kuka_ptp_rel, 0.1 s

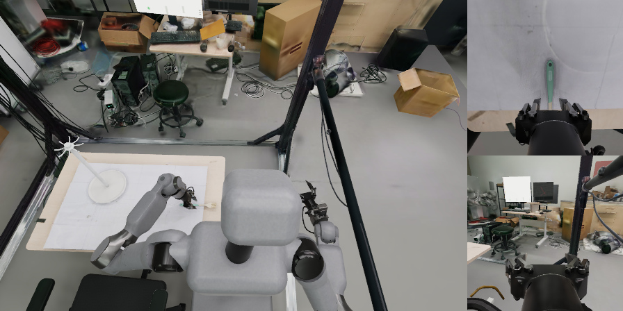R joints -102 64 54 117 28 -7 -21, 422 -332 146, 93 24 -26, 25 -97 1, 88. L joints 58 -39 -12 -113 -158 -28 -82, 334 216 19, 4 -31 -95, 100 2 4, 43. Camera -138 25 1280, 54 -1 -84, 2 -100 2

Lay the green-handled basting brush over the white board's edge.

L: PTP_REL {A1 1.38, A2 1.25, A3 -2.04, A4 -2.10, A5 -0.73, A6 -0.29, A7 0.69}
L: GRIP(44.0)
